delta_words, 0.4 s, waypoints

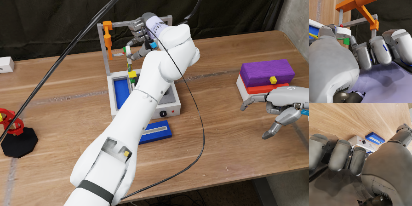R 304 698 462, -39 90 -17, 38 -1 -92, 92, tips -77 -107 229, -76 -218 230, -30 -142 132, -9 -145 128, 10 -152 121. L -82 611 682, -86 52 2, -5 -11 99, 33, tips -57 151 216, -57 198 218, -24 158 120, -4 160 116, 15 165 107. Camera 885, 0 79 61, 100 0 0

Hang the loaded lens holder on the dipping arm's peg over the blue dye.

R right 1 tipaway 0 open 3t500500500i500500500 L left 18 down 4 near 4 tipaway 0 close 33t500500500i500500500m500500500r500500500l500500500
